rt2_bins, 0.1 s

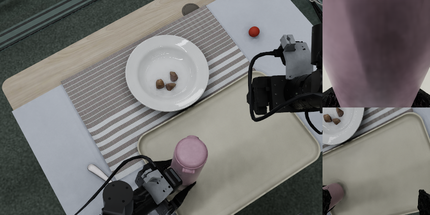R 263 -349 215, 39 8 -92, -38 -90 -24, 90. L 250 -141 61, 9 -96 -26, -99 -10 2, 65. Camera 116 -6 956, 30 -19 -93, -52 -85 0

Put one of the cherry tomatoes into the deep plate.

0 128 122 124 126 129 130 12 127 128 125 128 129 127 110
